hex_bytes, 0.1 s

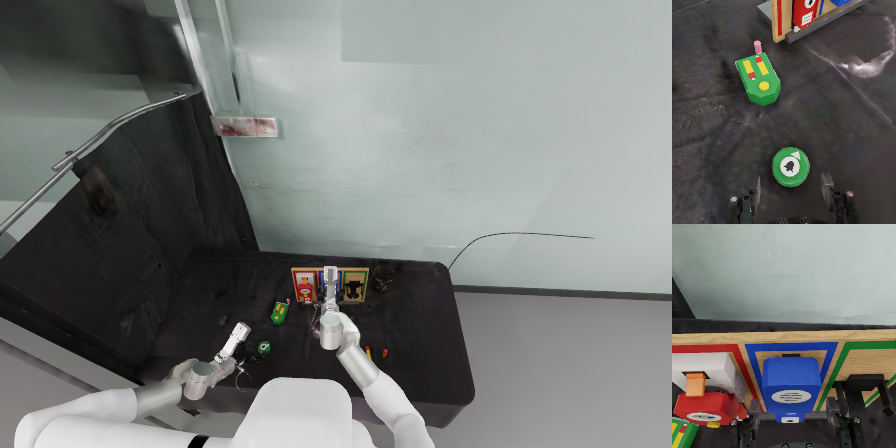R -11 974 577, -1 53 85, 100 0 1, 63. L -280 1125 419, 41 68 61, 84 -1 -55, 61. Camera 1186, 1 74 68, 100 -1 0

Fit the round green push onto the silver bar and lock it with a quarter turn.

8128007FC7FE80B7FA1837E17F88188247DF7FC253
